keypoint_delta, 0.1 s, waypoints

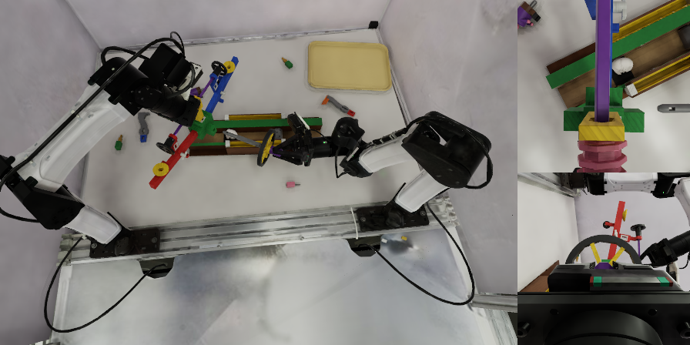R 39 711 331, -100 3 -9, -3 -100 3, 21. L -181 621 399, 17 92 36, 91 -1 -42, 18. Camera 885, -1 93 36, 100 2 0

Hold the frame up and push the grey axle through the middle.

R494492500498474501501516499 L499497501484498515515498500
